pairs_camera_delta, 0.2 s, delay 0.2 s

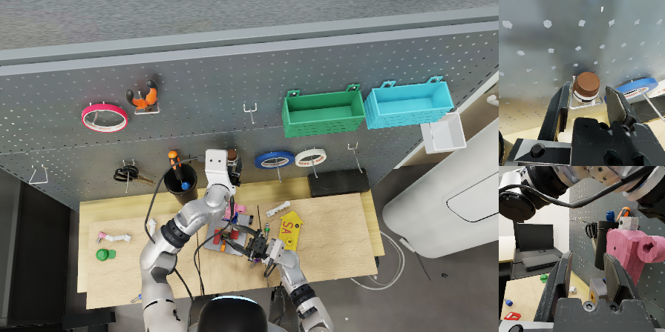R -48 171 978, -86 -47 -20, 39 -86 34, 34. L -48 -21 1001, 18 -66 73, 98 20 -6, 40. Camera 1257, 1 -36 -93

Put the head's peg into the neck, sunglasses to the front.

R: position x=+0 y=+0 z=+0 rotation rx=+0.1 ry=+0.1 rz=-0.1 grip=-1 | L: position x=-4 y=-16 z=-5 rotation rx=+1.8 ry=+0.0 rz=-1.2 grip=+1
